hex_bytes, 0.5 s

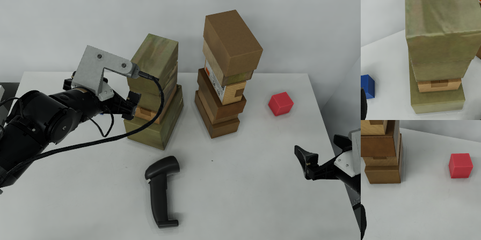R 306 542 296, -24 53 81, 96 -1 29, 94. L -123 488 393, 26 63 73, 92 6 -38, 94. Camera 779, 2 83 55, 100 -3 0

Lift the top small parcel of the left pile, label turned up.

7F98138037F07F88030008E38898C87EA7F37A8000
